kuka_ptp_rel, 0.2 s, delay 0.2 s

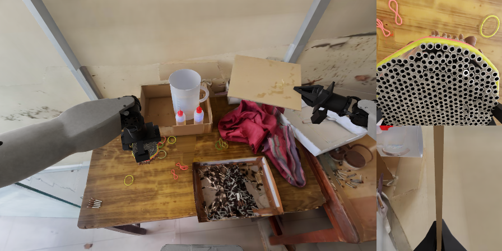R joints -49 -69 75 84 34 39 -33, 634 -313 301, 50 87 0, 0 0 100, 4. L joints 57 59 -81 -107 -29 -24 75, 490 238 156, -1 0 -100, -27 96 0, 87. Torso joints -217. Base. Head 0 57. Camera 161 60 783, 55 2 -83, 1 -100 -2

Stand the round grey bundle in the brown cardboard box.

R: GRIP(0.0)
L: PTP_REL {A1 1.17, A2 -2.38, A3 0.02, A4 3.89, A5 0.11, A6 -3.41, A7 0.22}
L: GRIP(60.0)
